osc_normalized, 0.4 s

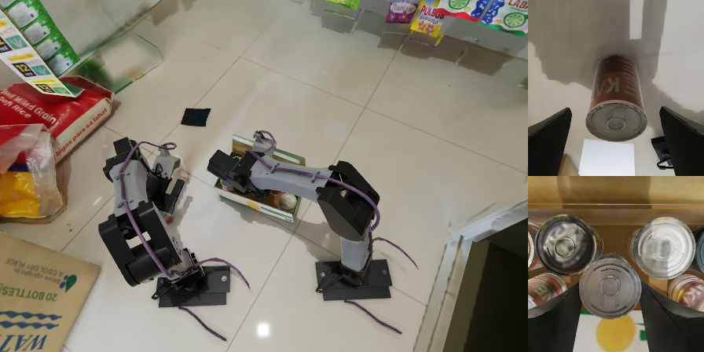R 270 32 87, 61 -24 -76, -38 -93 -1, 53. L 202 333 79, 16 -6 -99, -37 -93 -1, 83. Camera -158 19 900, 48 0 -88, -3 -100 -2

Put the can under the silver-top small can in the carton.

[0.002, -0.001, 0.003, 0.000, 0.000, 0.000, 0.11, -0.008, 0.000, -0.003, -0.007, 0.015, 0.002, -0.90]
